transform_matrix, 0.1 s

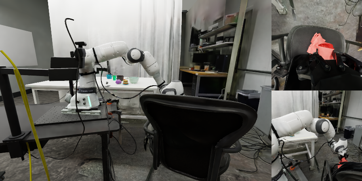R 754 -45 -165, 26 -2 -97, 84 -50 23, 56. Camera 159 -926 330, 19 95 -24, 98 -20 0
matrix: 0.485 0.836 0.256 0.754 0.868 -0.496 -0.023 -0.045 0.108 0.233 -0.966 -0.165; gripper: 0.056

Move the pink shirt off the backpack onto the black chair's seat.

matrix: 0.482 0.832 0.274 0.762 0.867 -0.498 -0.012 -0.045 0.126 0.244 -0.962 -0.186; gripper: 0.017
